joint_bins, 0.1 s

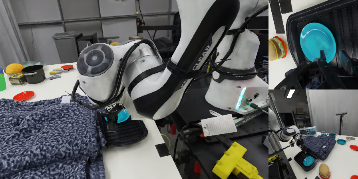R joints 74 45 -53 -145 11 155 23, 400 -40 44, -8 -58 -81, 14 80 -58, 33. Camera 416 467 416, -16 -87 -46, -98 20 -5

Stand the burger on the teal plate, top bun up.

140 124 116 127 126 121 127 214
